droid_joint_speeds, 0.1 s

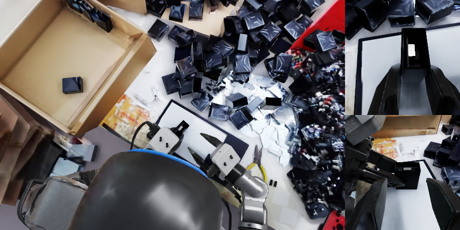R joints 9 -15 8 -5 1 -10 56, 182 -34 83, 39 88 -29, 91 -41 -1, 43. L joints 1 34 -52 -18 -24 13 35, 196 23 32, 77 -36 -53, -43 -90 0, 24. Camera 94 3 760, 20 6 -98, 31 -95 0

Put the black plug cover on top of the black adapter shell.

[0.28, -0.92, -0.41, -0.73, -0.12, 0.92, 0.31, 0.58, -0.40, 0.90, 0.03, -0.05, -0.21, -0.18, -1.25, 0.91]
